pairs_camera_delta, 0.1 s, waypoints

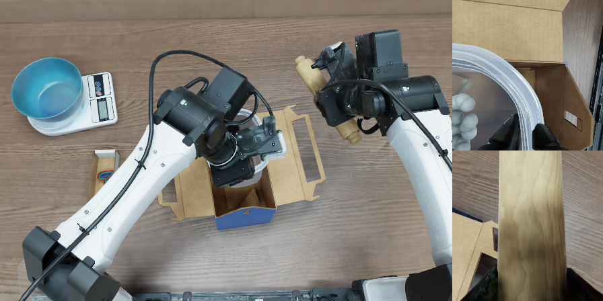R 196 -102 746, -24 -13 96, 89 -43 17, 36. L 38 41 709, 44 41 80, 19 83 -53, 7. Camera 900, -1 -36 -93

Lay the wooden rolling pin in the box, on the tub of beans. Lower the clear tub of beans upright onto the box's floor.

R: position x=-2 y=+16 z=-15 rotation rx=+1.1 ry=+1.9 rz=+5.2 grip=-11 | L: position x=-1 y=+20 z=+43 rotation rx=-2.9 ry=-0.9 rz=+0.1 grip=-7
